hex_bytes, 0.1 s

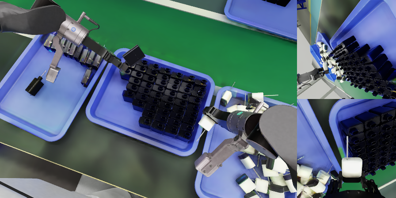R 193 629 178, -15 92 37, -78 -33 53, 37. L -74 593 326, 79 49 -38, -19 77 61, 11. Camera 763, 0 94 35, 100 0 0

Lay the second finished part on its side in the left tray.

800800800800800800FFF7F67F1800809819820FFF
